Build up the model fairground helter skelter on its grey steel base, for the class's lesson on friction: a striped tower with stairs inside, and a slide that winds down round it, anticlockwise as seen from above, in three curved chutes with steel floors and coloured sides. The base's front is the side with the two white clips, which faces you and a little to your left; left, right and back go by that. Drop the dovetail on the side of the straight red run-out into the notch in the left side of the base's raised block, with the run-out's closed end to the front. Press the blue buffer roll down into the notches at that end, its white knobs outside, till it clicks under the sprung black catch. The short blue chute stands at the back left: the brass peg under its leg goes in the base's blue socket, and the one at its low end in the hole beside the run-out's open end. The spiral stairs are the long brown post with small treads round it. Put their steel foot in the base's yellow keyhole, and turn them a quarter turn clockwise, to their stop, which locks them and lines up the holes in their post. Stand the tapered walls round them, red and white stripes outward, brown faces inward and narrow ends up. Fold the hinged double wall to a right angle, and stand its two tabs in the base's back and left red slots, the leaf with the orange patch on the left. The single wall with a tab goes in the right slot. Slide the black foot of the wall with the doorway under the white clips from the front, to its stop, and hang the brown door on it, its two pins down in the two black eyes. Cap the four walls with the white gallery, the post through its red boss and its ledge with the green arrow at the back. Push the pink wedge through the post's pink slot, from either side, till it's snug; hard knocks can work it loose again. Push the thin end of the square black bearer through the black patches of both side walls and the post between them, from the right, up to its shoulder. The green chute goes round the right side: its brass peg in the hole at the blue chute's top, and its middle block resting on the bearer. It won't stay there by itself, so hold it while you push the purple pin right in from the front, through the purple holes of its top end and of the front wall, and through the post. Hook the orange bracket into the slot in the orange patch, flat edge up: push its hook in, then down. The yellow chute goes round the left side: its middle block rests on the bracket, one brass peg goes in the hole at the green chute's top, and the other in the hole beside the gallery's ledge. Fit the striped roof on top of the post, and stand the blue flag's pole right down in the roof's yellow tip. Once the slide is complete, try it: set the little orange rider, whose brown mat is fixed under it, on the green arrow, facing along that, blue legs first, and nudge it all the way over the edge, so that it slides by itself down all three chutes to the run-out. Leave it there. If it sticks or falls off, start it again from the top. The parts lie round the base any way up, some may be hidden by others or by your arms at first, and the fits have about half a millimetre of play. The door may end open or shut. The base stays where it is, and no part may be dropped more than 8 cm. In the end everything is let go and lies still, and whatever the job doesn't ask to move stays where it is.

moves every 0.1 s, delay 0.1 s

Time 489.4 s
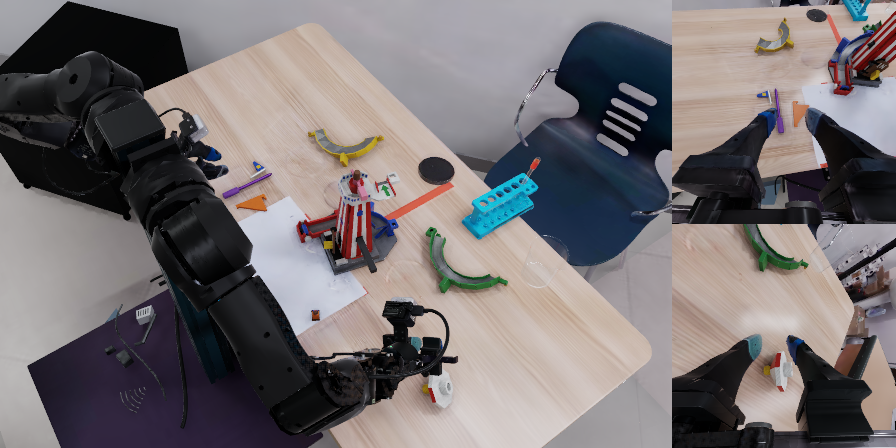C555 R543755366555564553583453470031e491680313 L443745457575556534544496410036e367677430

R511504535505509502500 L482524494494493510500
R509507531503508502500 L483523495495494509500
R513506531503509501500 L488518496496495507500
R515507531503510501500 L489516497497495506500
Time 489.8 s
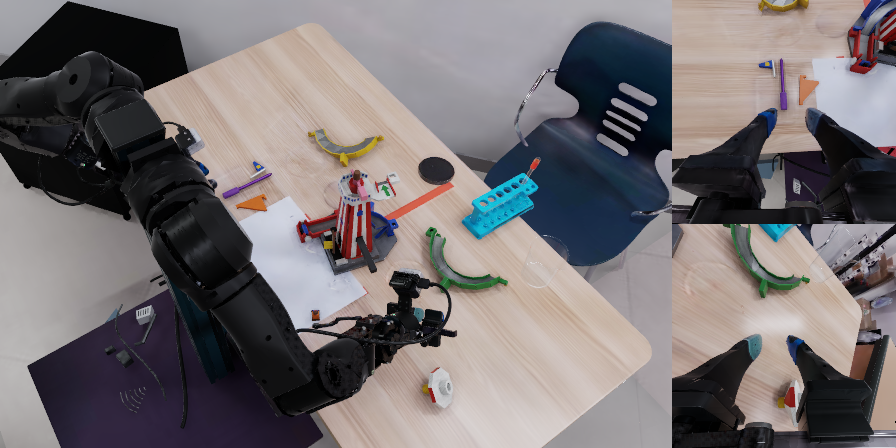C555 R546757380558563551581458459031e491689321 L436754454564568535551496414036e367678428

R512508531503509501500 L491514497497496505500
R512507528503508501500 L495514499497497504500
R512506522502507500500 L500512502498497503500
R511505519501506500500 L502510503
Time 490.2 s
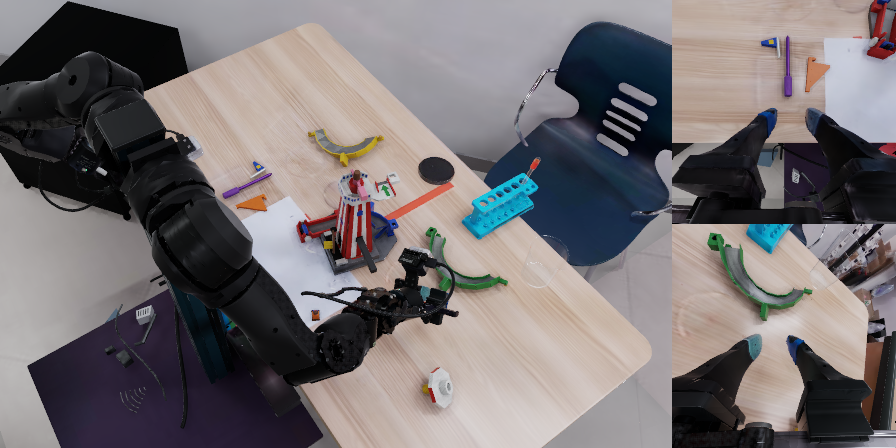C555 R550760392563562547577461449031e492695332 L432759454558574536556497417036e367680427

R507503511500504500500 L503506502
R506503508501504500500 L504506502
R505503507501504500500 L505505502
R504503509501503500500 L506505503
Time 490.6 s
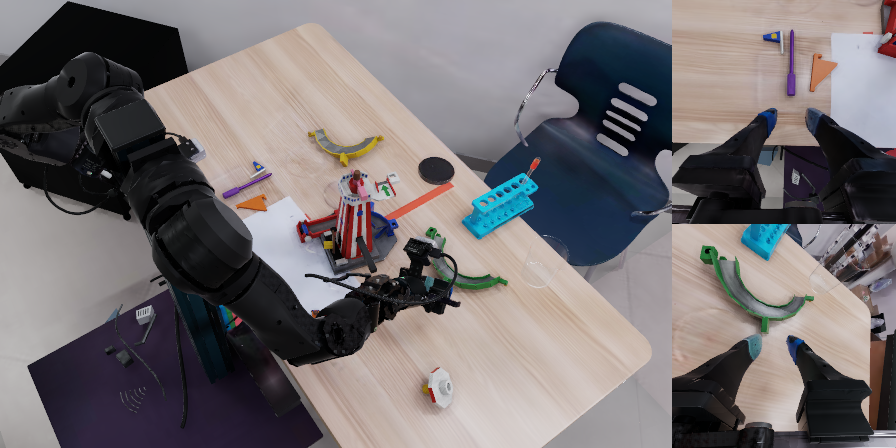C555 R552762397565562544574461445031e492697339 L433762455556574537557497418036e369683427

R505501509 L505504502
R504500505501502499500 L504503501
R503500505 L503501500
R503501506501502500500
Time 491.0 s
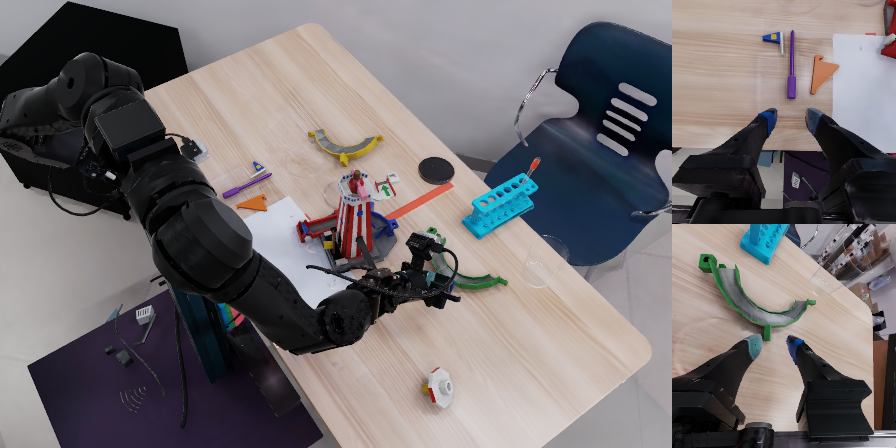C555 R554763400566562543573462443031e492698343 L434763455556574537558497418036e370684427

R504501507501503500500
R504500506
R502500503
hold
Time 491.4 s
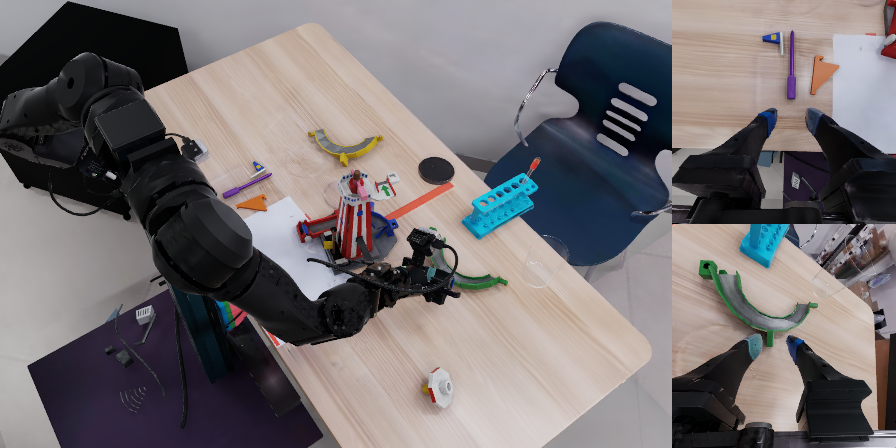C555 R554763402567562542572462442031e492698346 L434763456556574537557497418036e370684427

hold
hold
L505506502
L509512505500500501500
L512514507
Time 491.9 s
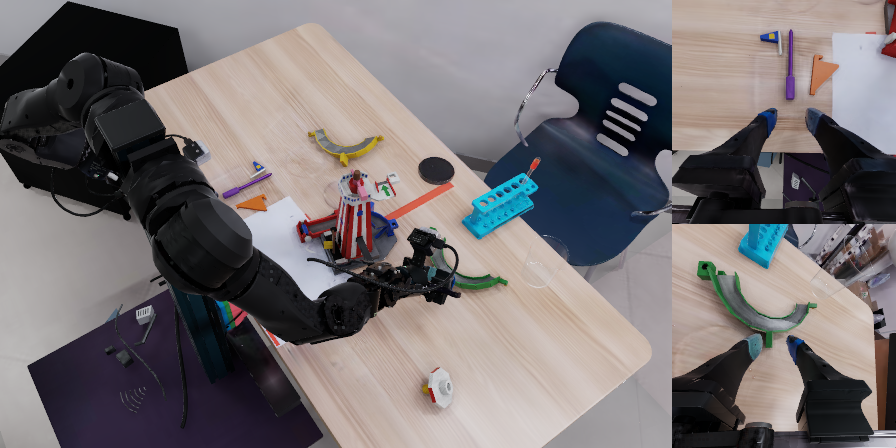C555 R555763402567561542571462441031e492698347 L435765455556575536557497418036e371686427

L513512509
L511509508
L509508507501500500500
L507506505
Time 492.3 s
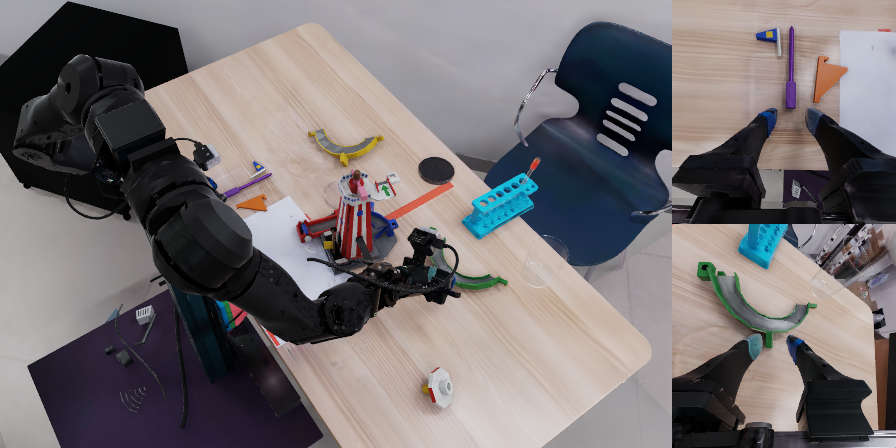C555 R555763402567561542571462441031e492698347 L439769458555575536557497418036e375691427

L505505503
L503503503
L502503502
L501502501500500500465
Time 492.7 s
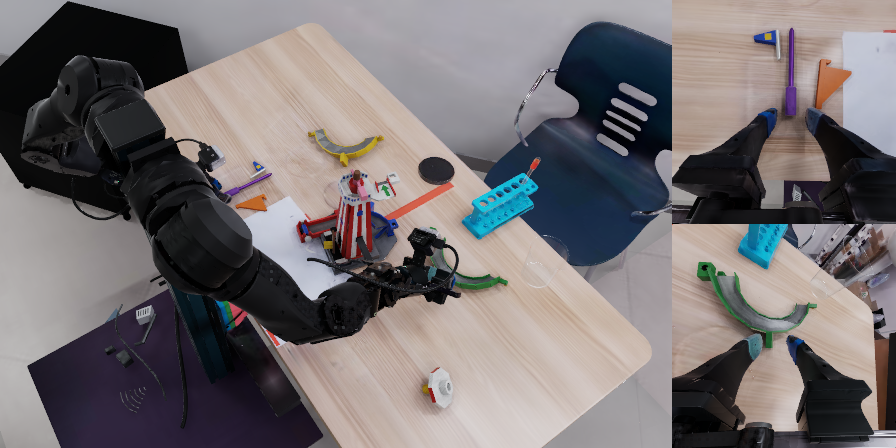C555 R555763402567561542571462441031e492698347 L440771459556575537557498418036e377693428

L501501501500500500465
L500500501500500500478
L500500501500500500488
L499500500500500500488
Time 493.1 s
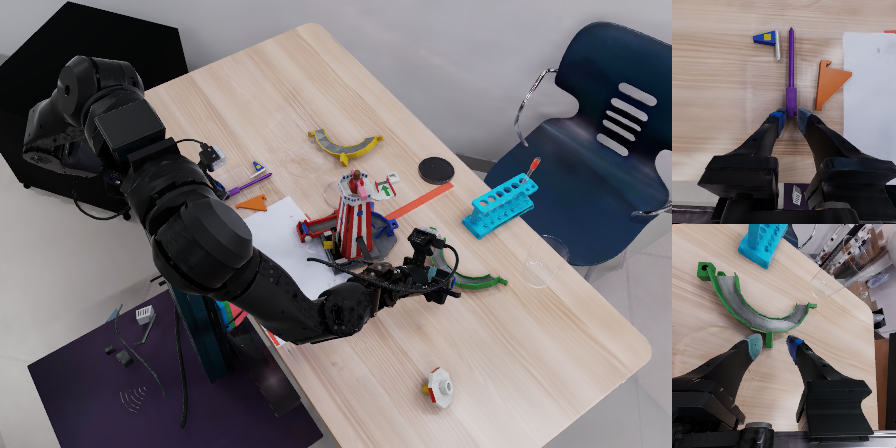C555 R555763402567561542571462441031e492698347 L441772459556575536557498418014e377693428

L499500501500500500488
L498498501
L498495502
L498492502
L497489502
L497485501
L497482501
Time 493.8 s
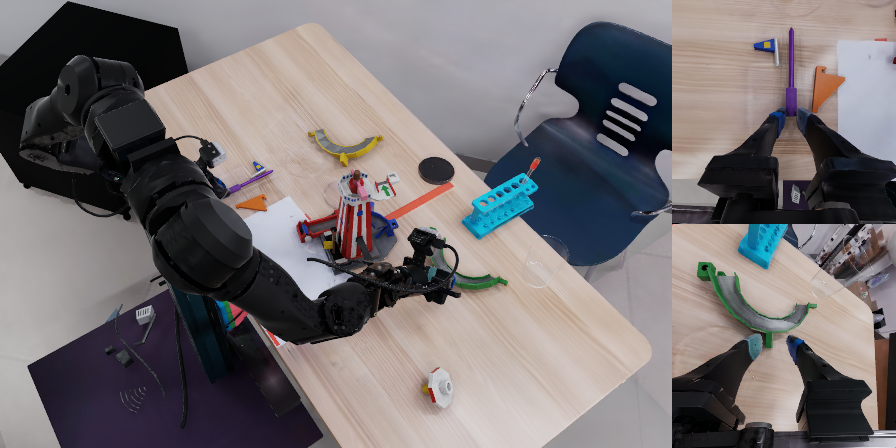C555 R555763402567561542571462441031e492698347 L442768459556574536557497418014e376691428

L497480501
L496479501
L496487501
L496495501
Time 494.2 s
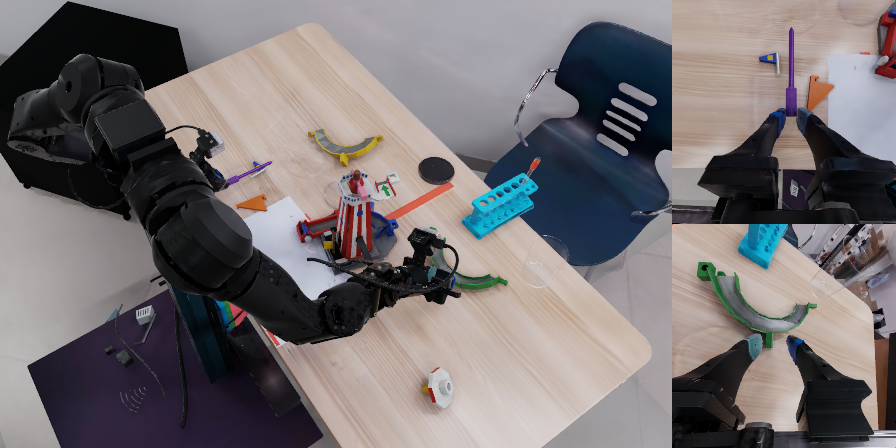C555 R555763402567561542571462441031e492698347 L442761459557574536557497418014e373687430

L497500500
L498499501
L498499501
L498499501
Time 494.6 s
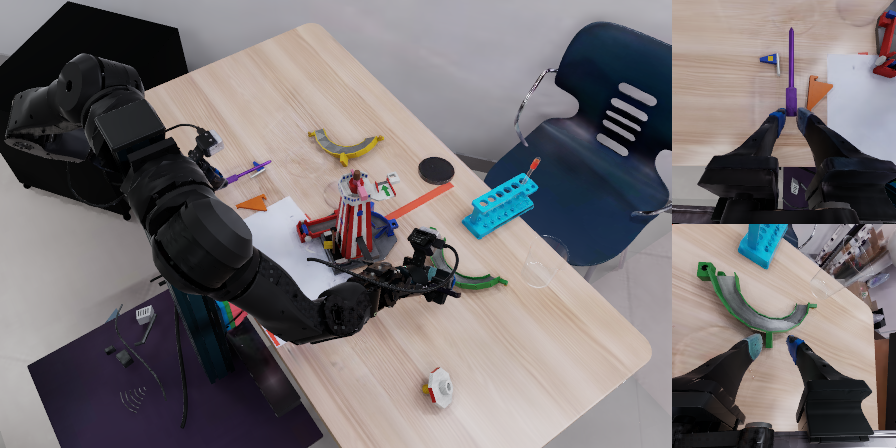C555 R555763402567561542571462441031e492698347 L441760459556574536556497417014e372686430

hold
hold
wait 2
R500506501
R501513502501500500500
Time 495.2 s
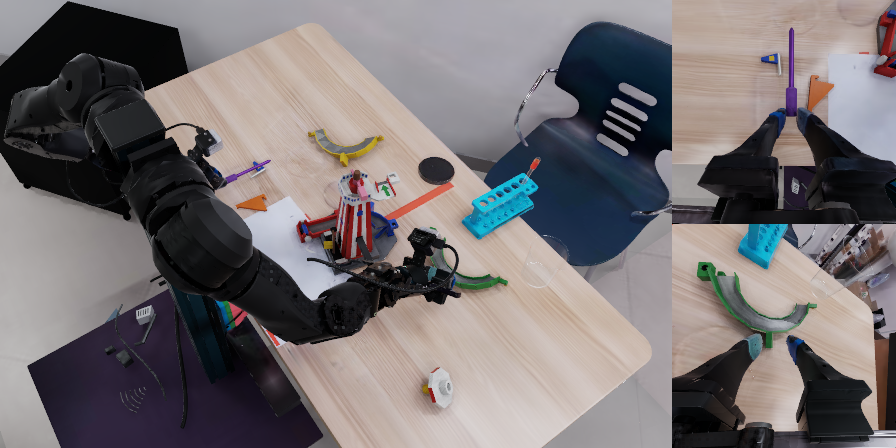C555 R555763402567561542571462441031e492699348 L441760459556575536557497418014e372686430

R500515501
R501512499
R501509498
R501506499
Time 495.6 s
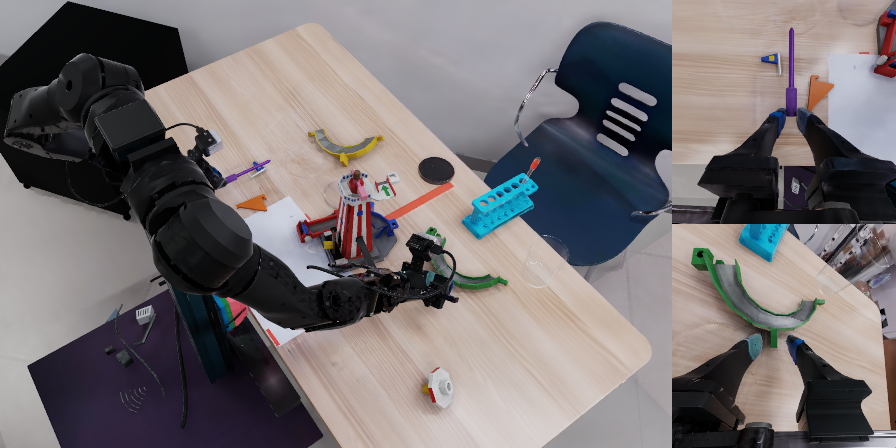C555 R555768403567561542571462441031e491699353 L441760459556575536557497418014e372686430

R501505500
R501503500
R500502500500500500468
R501500500500500500468
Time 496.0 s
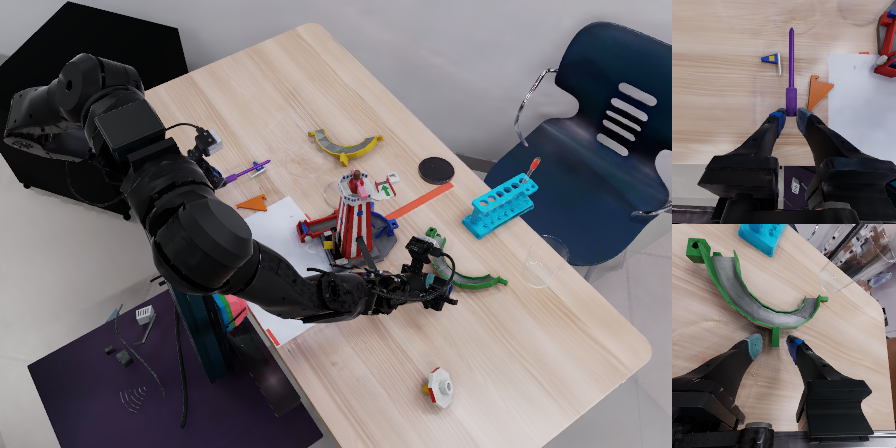C555 R555770403567561542571462441031e490699357 L441760459556575536557497418014e372686430

R501500500500500500482
R500500501500500500492
R500500501500500500492
R500500500500500500492
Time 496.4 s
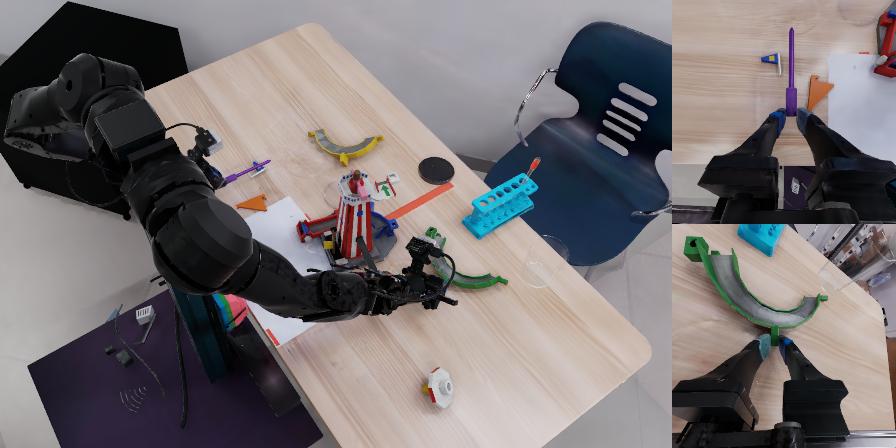C555 R555770402568561542571462441009e490699357 L441760459556575536557497418014e372686430

R500498499
R500497497
R501493498
R501491497
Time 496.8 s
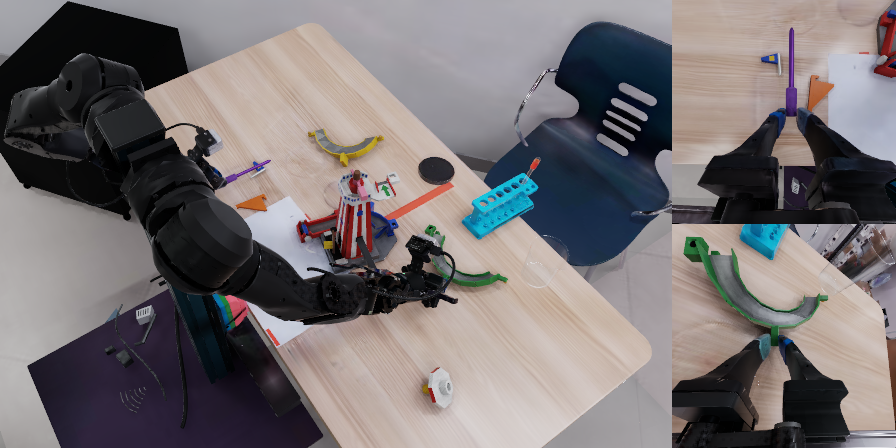C555 R555769403567561542571462441009e491699355 L441760459556575536557497418014e372686430

R501486499
R501483501
R501488501
R500494501
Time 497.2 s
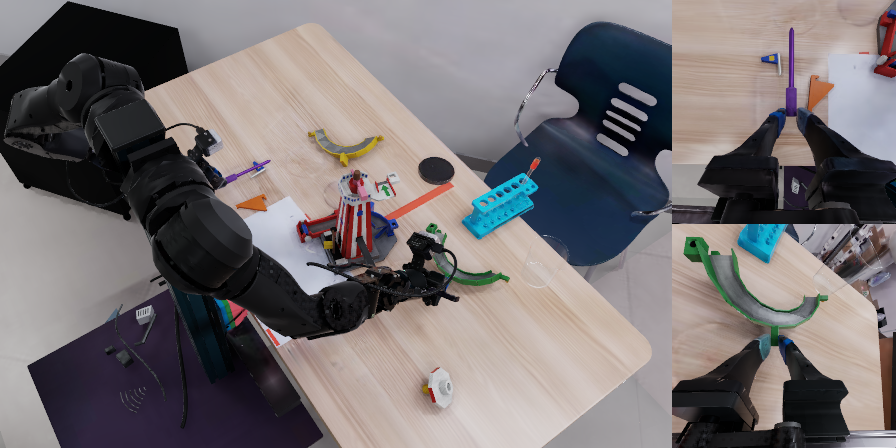C555 R555766402567561542571462441009e491699349 L441760459556575536557497418014e372686430

hold
R501499498
R502499497
R502499498
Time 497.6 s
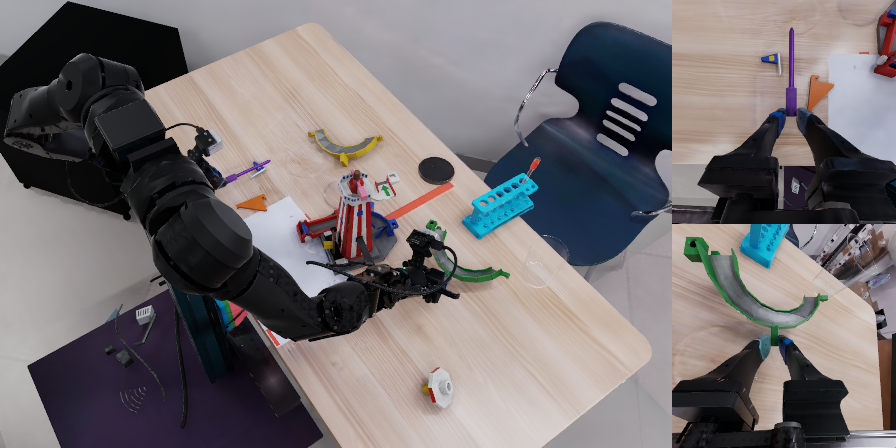C555 R555764403567561542571462441009e492699348 L441760459556575536557497418014e372686430

R501499499
hold
hold
hold
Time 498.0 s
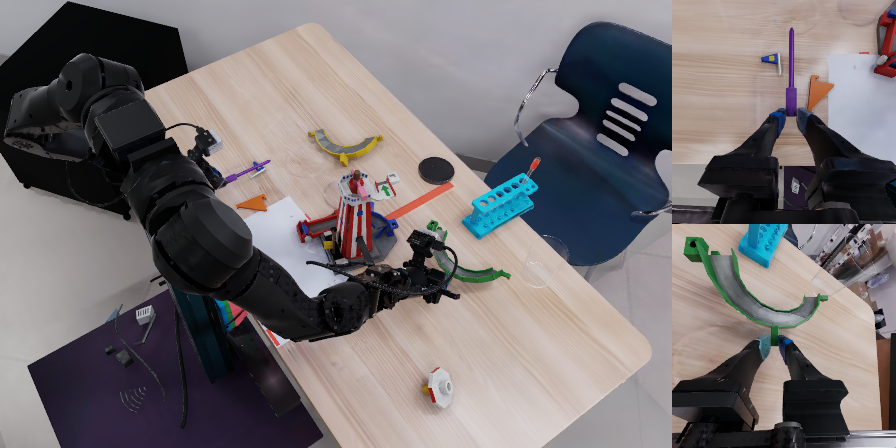C555 R555764402568561542571462441009e492699348 L441760459556575536557497418014e372686430

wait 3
R502495499500496500492 L503498493496501498490
R503489497500491499492 L505496486493502496490
R505481493500486499492 L508493477488503493490
R504475493500482499492 L510491471485504491490
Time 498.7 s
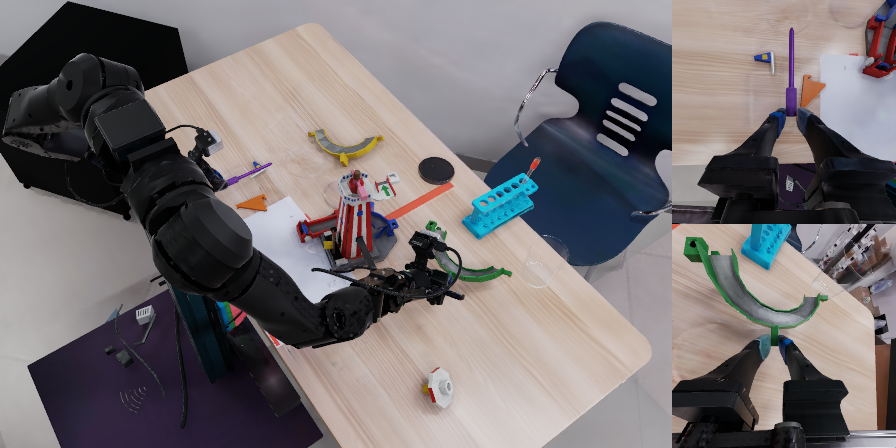C555 R555762401564561547575462446009e493697344 L442759456559575530556489418014e371685430

R502470490501480499492 L511490468484504491490
R499468487501480500492 L511490468484504491490
R493471480501482502492 L510490470485504491490
R489473478501484503492 L509491472486504492490
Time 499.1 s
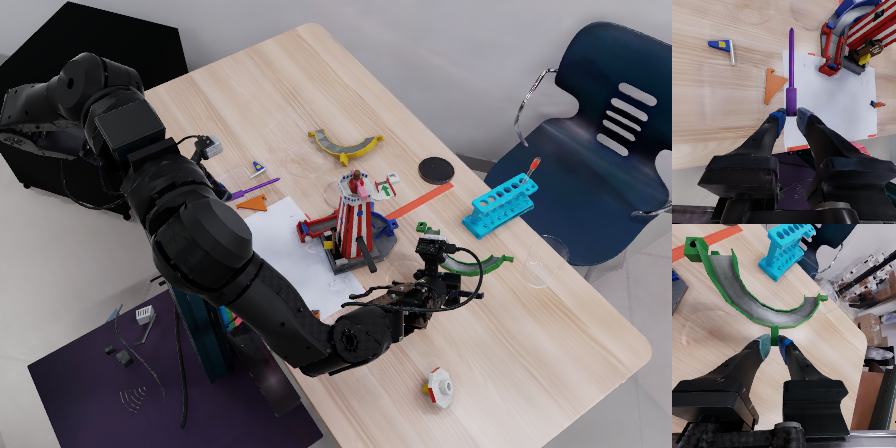C555 R555751395549561562587463468009e497690331 L447755444570571510548464420014e370683430

R490481483501489502492 L506494479490503494490
R487483483501491504492 L507494480490503494490
R480483480502490506492 L508494477488503494490
R482482478502491505492 L508494478489503494490
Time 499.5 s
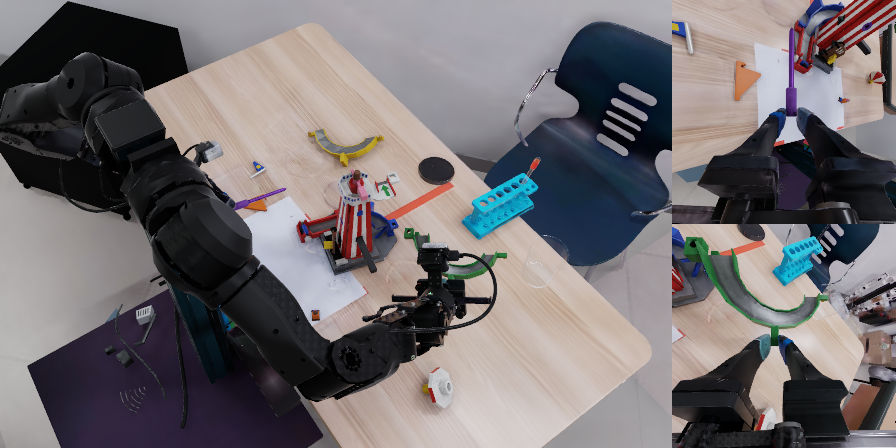C555 R551743387535562570593468482009e497682321 L450752435576565496541448425014e370683429

R478486480501491507492 L508493477488503493490
R469488486501489509492 L510492475487503492490
R474491489501491508492 L509494479490502494490
R473500500499490508492 L510493478489502493490
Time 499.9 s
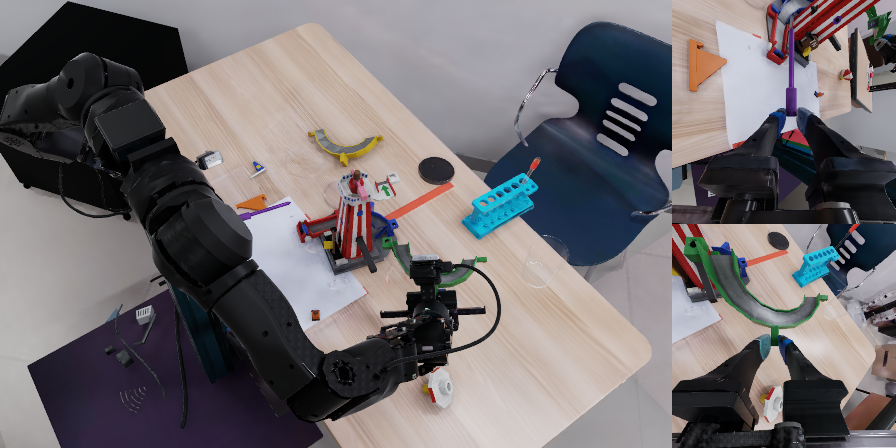C555 R542737379520564574597477494009e496675314 L452749426581556483533433433014e370684429

R467507510498488509492 L512491474486503491490
R474507509498490507492 L510493480489503493490
R478508516498491506492 L509494484492502495490
R477510521497489506492 L509494483491501494490
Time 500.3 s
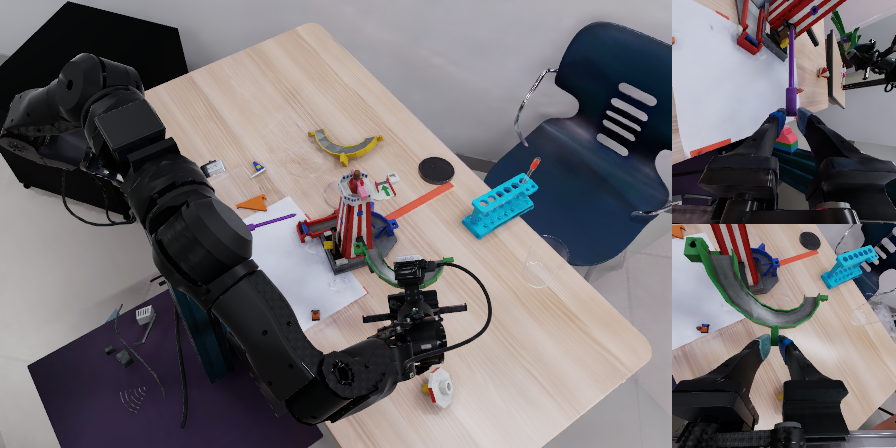C555 R531740380503568573599487508009e496674313 L455747418584546472524421444014e371686428

R478508522498490505492 L508495484492501495490
R480508522497491505492 L509497487494501496490
R479508525496490505492 L511497488495501496490
R479506527498490505492e511507520 L511498488496501497490
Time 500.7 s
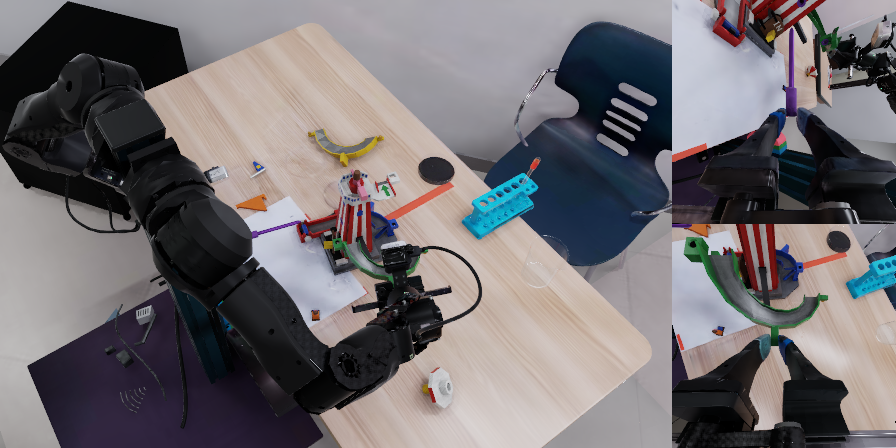C555 R523743388489572569598494521009e498678318 L457745412586539467519415451014e373688427

R484504526499492504492e511504519 L511499490
R490504522499495503492 L511500492
R492502521500496502492 L510501492
R494501512 L507500495
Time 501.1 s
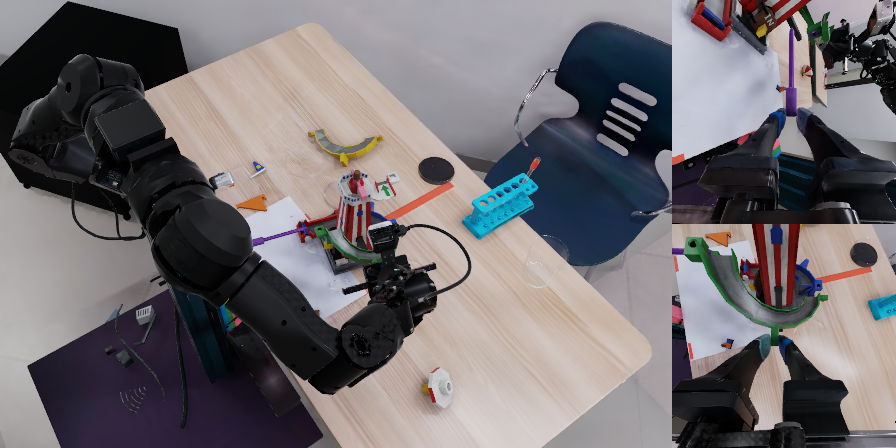C555 R517745398479572566595499531009e501680325 L460745409586536465517414453014e374691425

R497503510 L504499497
R499503511 L502500499
R497502513 L502500499
R498502510 L502500499
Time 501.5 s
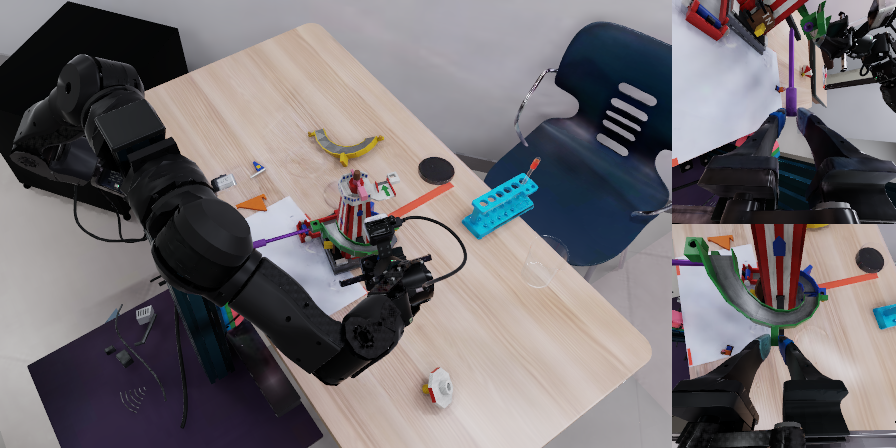C555 R516746401477572565594500533009e502681328 L461745408586536465517413453014e375692424

R499502506 L503499499
R499502507 L502499499
R499502508
R499501510
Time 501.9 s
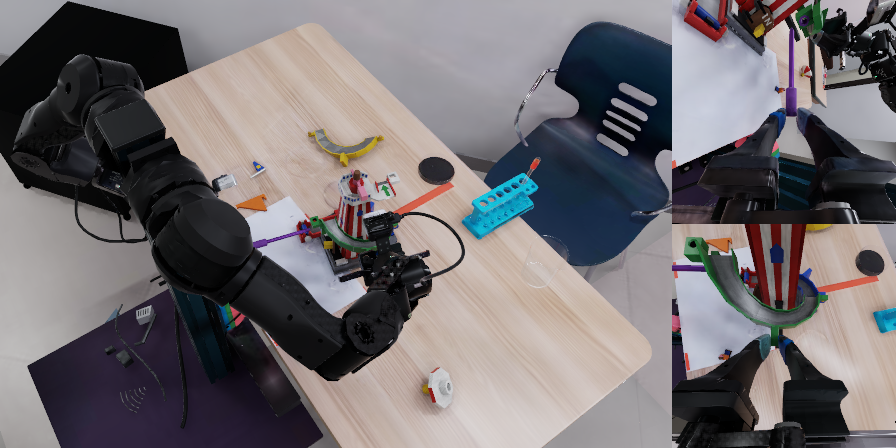C555 R515746404477572565594500533009e502683330 L461745408587536465517413453014e375692424

R499501508
R500500505
R500500502
hold
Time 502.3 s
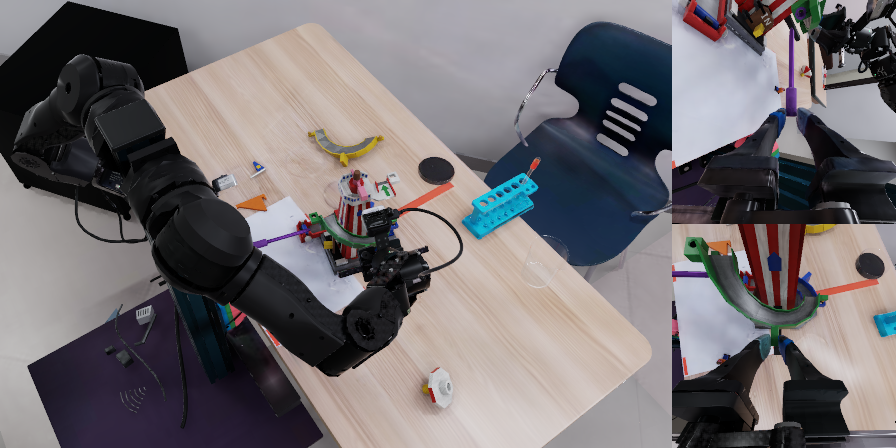C555 R515747406477572566594500533009e502683331 L461745408587536465517413453014e375692424

hold
R500502501
R499503501
R499504501
R499504501
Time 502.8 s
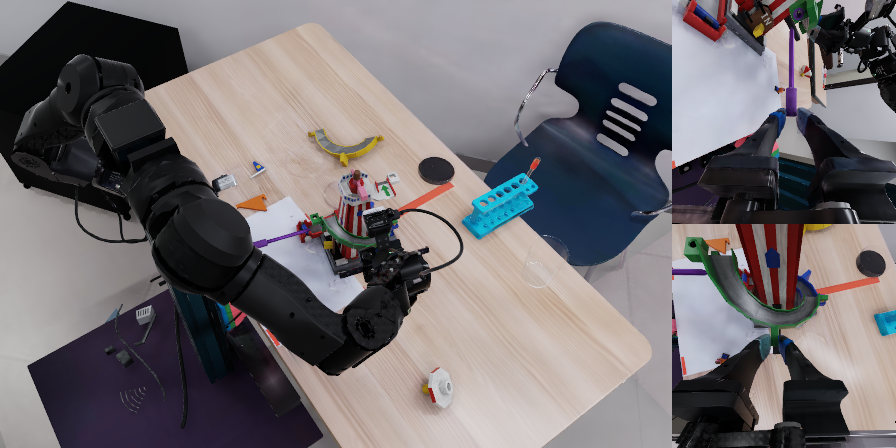C555 R515747406478572565595500533009e502684332 L461745408587536465517413453014e375692424

R498505500
R497505500
R497505500
R497505500500500502492
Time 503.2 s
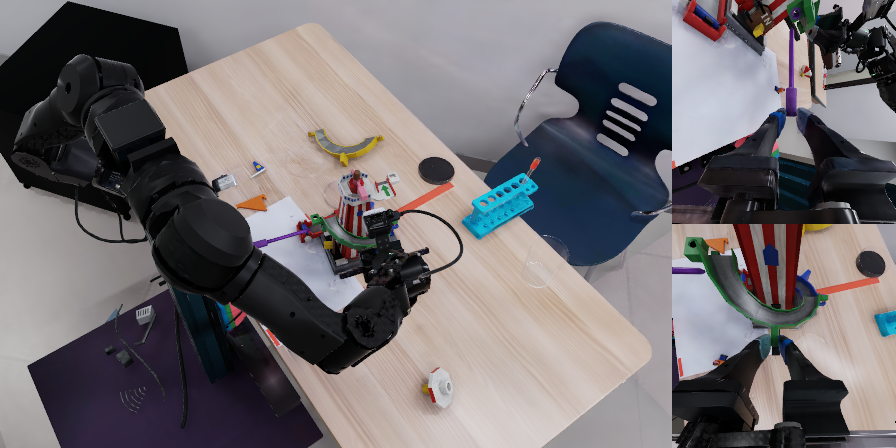C555 R515748407478572566595500533009e502684332 L461745408587536465517413453014e375692424

R498504500
R499504500
R499503500
R499502500
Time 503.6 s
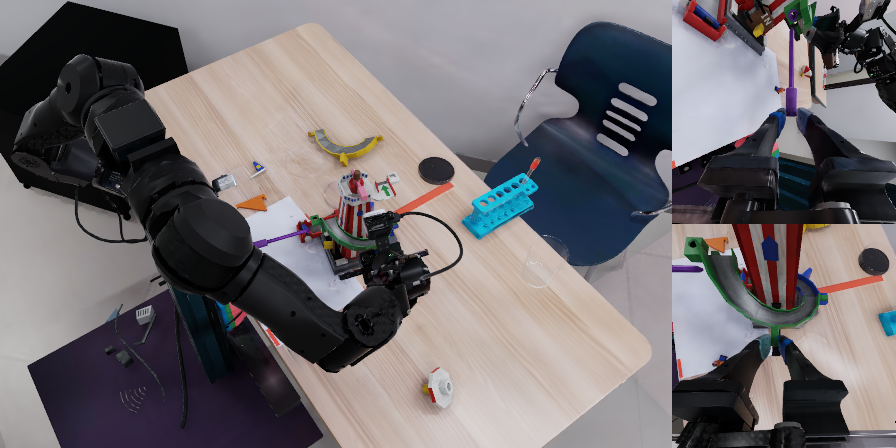C555 R515750407477572566595501532009e502685333 L461745408587536465517413453014e375692424

hold
hold
hold
hold
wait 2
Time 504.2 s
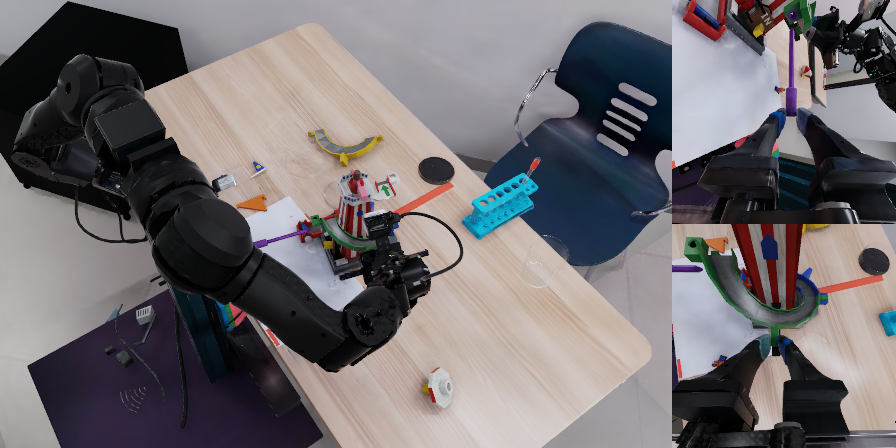C555 R515750407477571566595501532009e502685333 L461745408587536465517413453014e375692424

hold
hold
R500500500
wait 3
L501500500
L503499500498500499490
L506499501
L508500502
L507499502
L507499503
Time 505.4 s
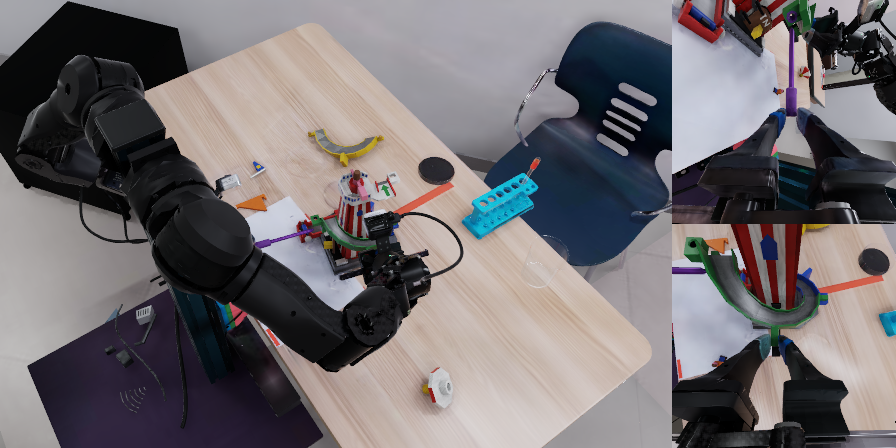C555 R515750407477571566595501532009e502685333 L463745408587535464516413454014e376693425

L507500503
L506500503
L505500502
L503500503
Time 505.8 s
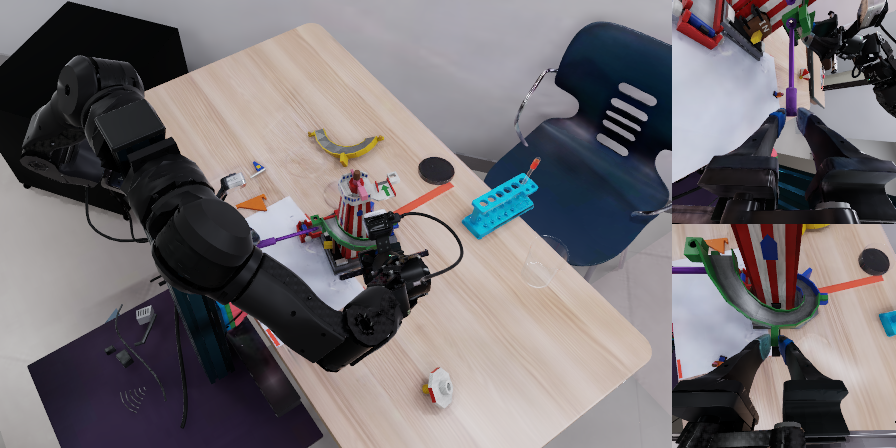C555 R515750407477571566595501532009e502685333 L465745409587535464516413454014e377694425

L503500502
L502500502
L503500502
L503500501e501502494
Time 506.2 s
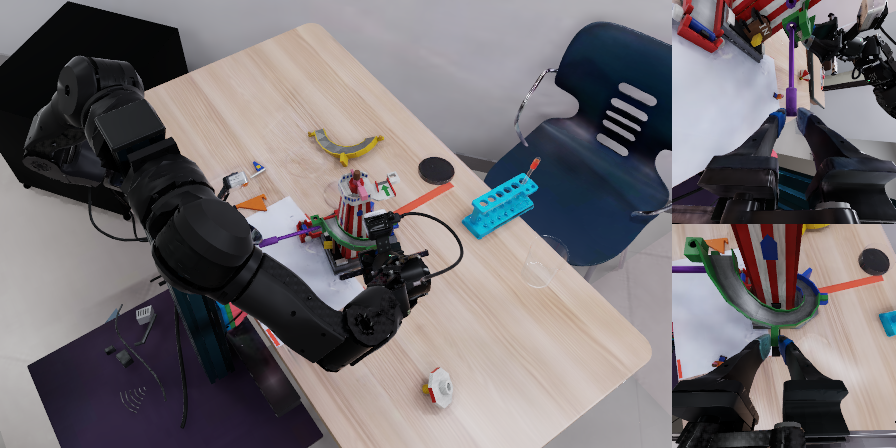C555 R515750407477571566595501532009e502685333 L466745410587535464516413454014e378695425

L503500501e501502493
L503499503
L504500502
L505500503
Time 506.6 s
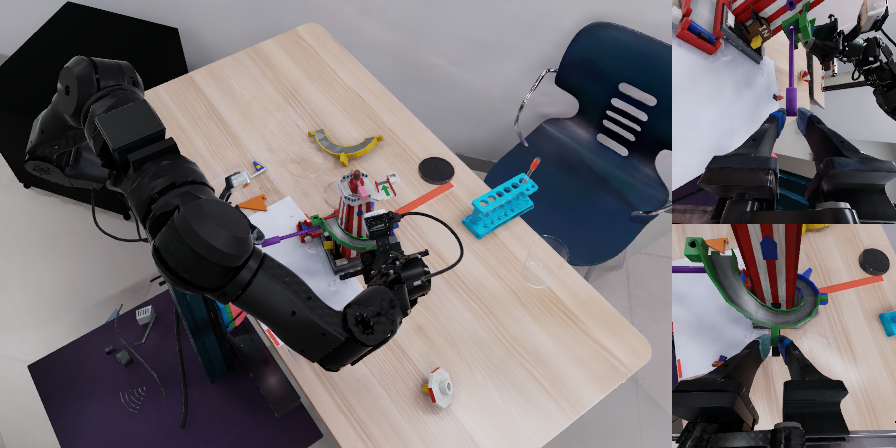C555 R515750407477571566595501532009e502685333 L467745410587534464516412455014e379696424

L505500502
L504500502
L503500502
L503500501
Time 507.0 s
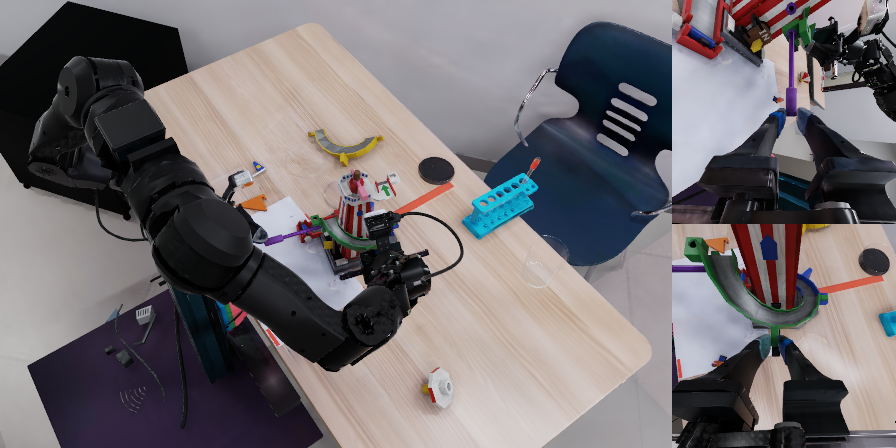C555 R515750407477571566595501532009e502685333 L469745411587534464516412454014e380696424

L503500501e501502493
L502500501e501502493
L500500500
L500500500
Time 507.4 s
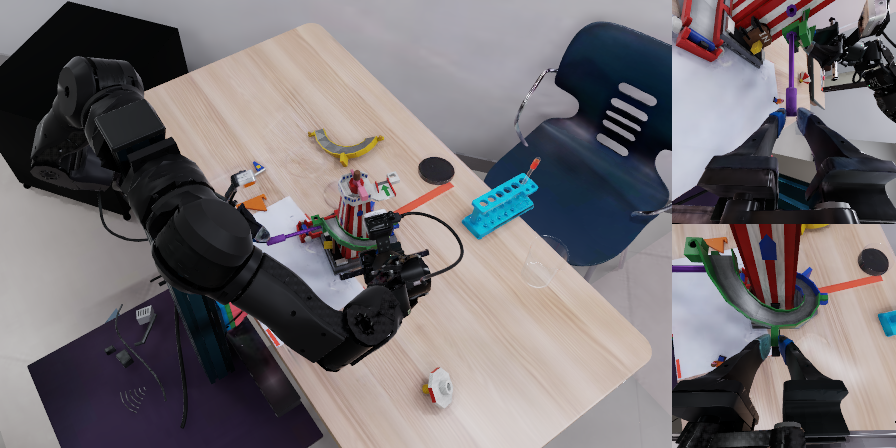C555 R516750407477571566595501532009e502685334 L470745411587535464516413454014e380697423

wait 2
L502499501499501500490
L503499502
L505500502
L500500500
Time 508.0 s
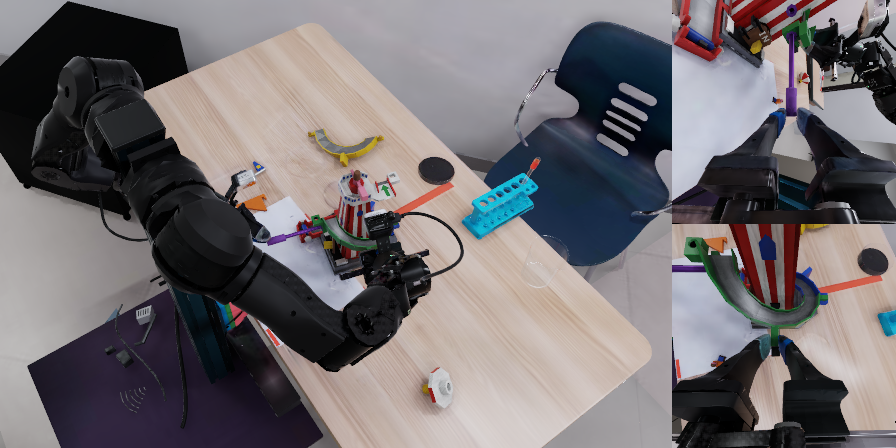C555 R516750407477572566595500532009e502685333 L470745411586534463516412455014e380697423

L500500500
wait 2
L500500500499500500490
L500500501498501500490
L500501500
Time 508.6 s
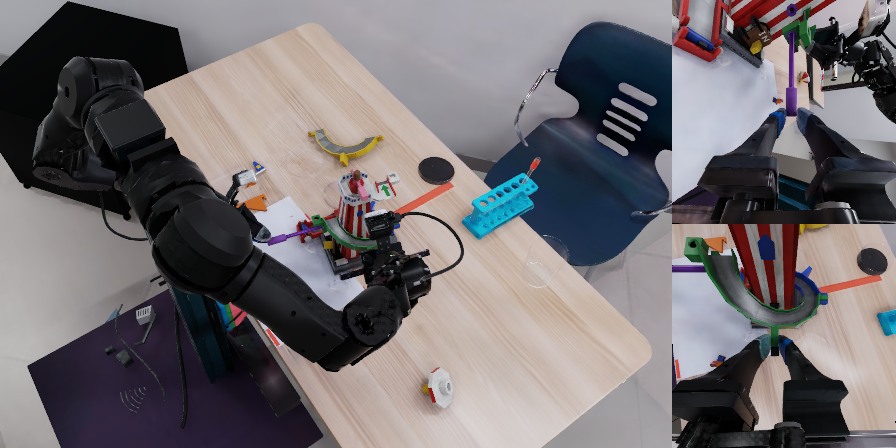C555 R516750407477572566595500532009e502685333 L470745411586534463516412456014e381698423

L501502501
L500500500
hold
hold
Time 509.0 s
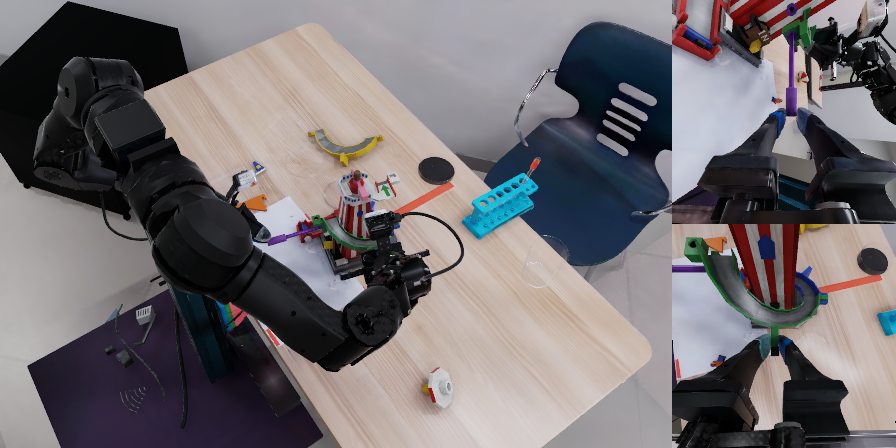C555 R516750407477572566595501532009e502685333 L470745411586533462515411456014e381698423

hold
L498500500
L498500500
L499499501
L501499502
L503499503
L504501503e503503494
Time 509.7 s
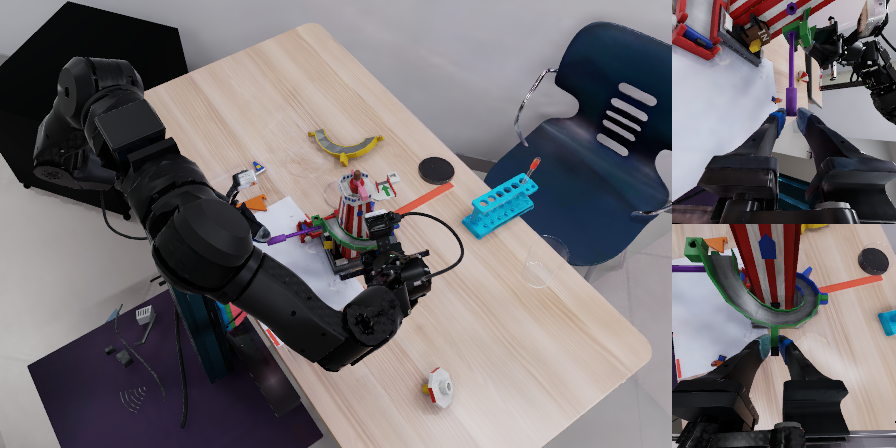C555 R516750407477572566595501532009e502685333 L470745411586534461515411457014e381698423

L506501504e504504493
L508500504
L508500504
L508500504
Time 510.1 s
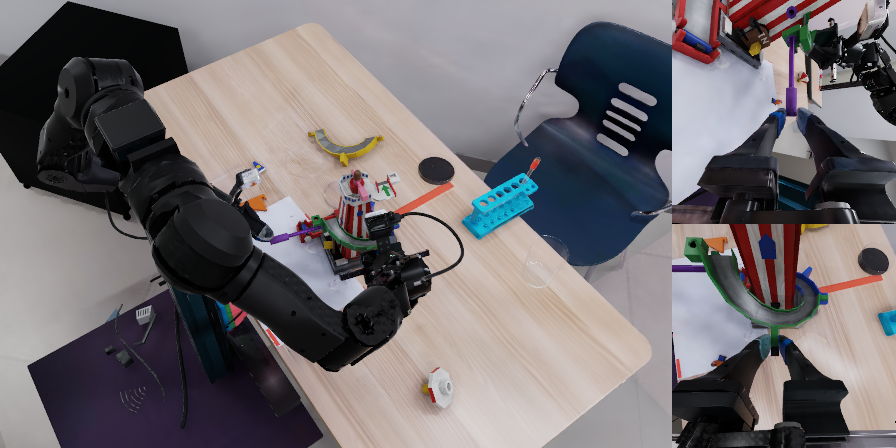C555 R516750407477572566595501532009e502685333 L472745412586534461515411457014e382699422

L509500503
L509500504
L508500503e506505492
L507500503e505505491
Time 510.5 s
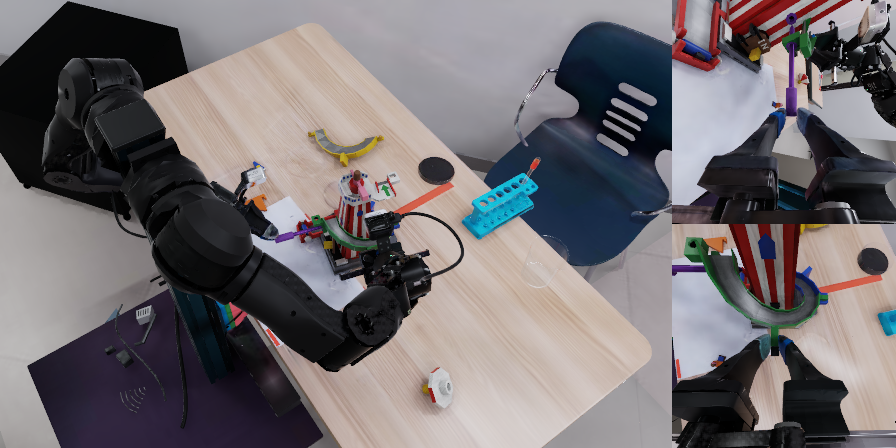C555 R516750407477572566595501532009e502685333 L474745412586534461515411456014e384700422

L505500502
L503500502
L503500502
L503499502
